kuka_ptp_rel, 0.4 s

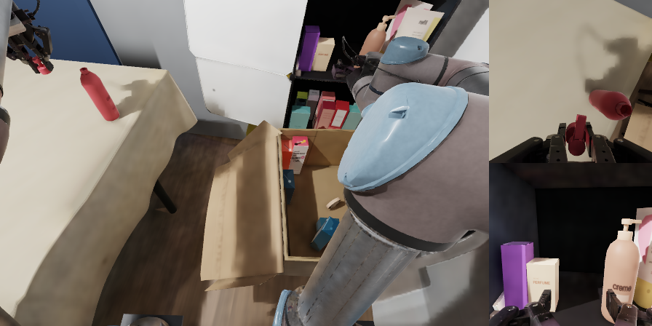R joints 67 -67 86 -9 71 -3, 795 -344 105, 98 -5 -17, -5 -100 0, 71. L joints 104 -63 47 -74 -90 179, 615 542 216, 0 0 -100, 28 -96 0, 26. Camera 72 -12 559, 57 3 -82, 2 -100 -2

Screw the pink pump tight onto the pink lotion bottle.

R: PTP_REL {A1 9.97, A2 2.90, A3 -4.55, A4 1.97, A5 -0.58, A6 -0.33}
R: GRIP(71.0)
L: PTP_REL {A1 0.03, A2 0.00, A3 0.10, A4 -0.04, A5 0.00, A6 -0.01}
L: GRIP(0.0)
